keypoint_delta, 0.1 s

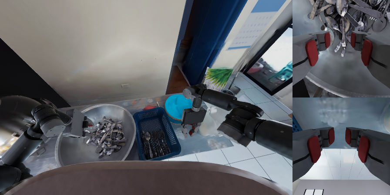R 330 805 272, 4 95 -31, 99 0 13, 34. L -426 745 293, -3 98 20, 15 21 -97, 59. Base. Head 0 50. Camera 873, 0 77 63, 100 0 0

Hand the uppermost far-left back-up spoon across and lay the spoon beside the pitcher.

R500500500496500499504500500 L500500499501501496500500505
